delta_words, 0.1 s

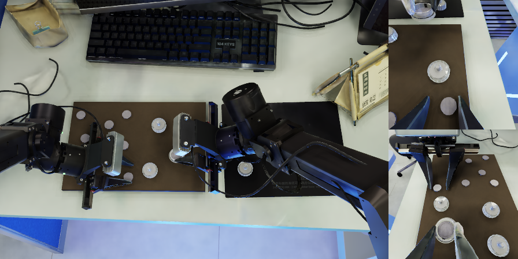R -47 783 278, -83 56 1, 2 0 100, 23. L -164 835 256, 80 60 -2, -2 0 -100, 35. Camera 861, -3 92 39, 100 3 0

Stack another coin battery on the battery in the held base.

R right 0 tipaway 0 close 10 L left 2 near 2 tipaway 0 open 1
